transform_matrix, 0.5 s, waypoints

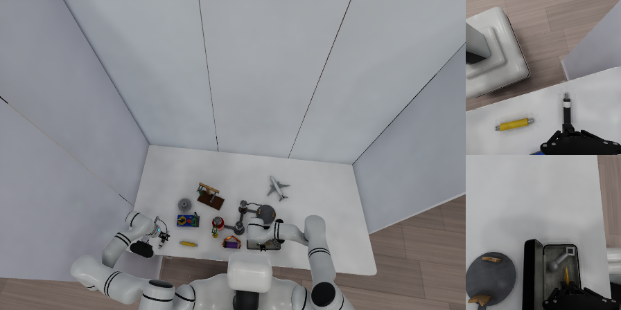R 229 -113 29, -1 -20 -98, -100 1 1, 10. L 246 362 76, 0 -2 -100, 35 94 -2, 0. Camera 27 21 1349, 46 1 -89, 1 -100 -1
right matrix: -0.008 -1.000 -0.012 0.229 -0.980 0.011 -0.197 -0.113 0.197 0.011 -0.980 0.029; gripper: 0.010
left matrix: -0.936 0.351 0.003 0.246 0.351 0.936 -0.025 0.362 -0.011 -0.022 -1.000 0.076; gripper: 0.000

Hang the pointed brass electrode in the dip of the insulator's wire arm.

right matrix: -0.084 -0.992 0.094 0.250 -0.996 0.086 0.019 -0.118 -0.027 -0.092 -0.995 0.113; gripper: 0.000
left matrix: -0.922 0.387 0.006 0.263 0.381 0.909 -0.169 0.281 -0.070 -0.153 -0.986 0.167
